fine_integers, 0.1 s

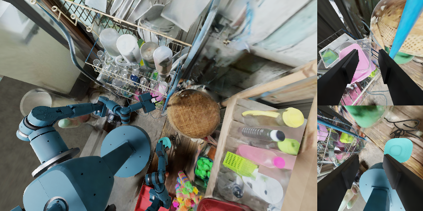R 406 -140 299, 32 34 -88, -23 -88 -42, 41. L 600 181 380, 80 -12 -58, -26 -95 -15, 34. Camera 495 24 1256, 9 12 -99, 80 -60 0
40577,-13983,29885,-26836,4113,-3788,4051,60014,18104,37958,-27398,4735,-14226,3366

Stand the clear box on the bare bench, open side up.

40573,-13965,29887,-26843,4111,-3785,4104,60620,18023,37149,-27410,4782,-14045,3406
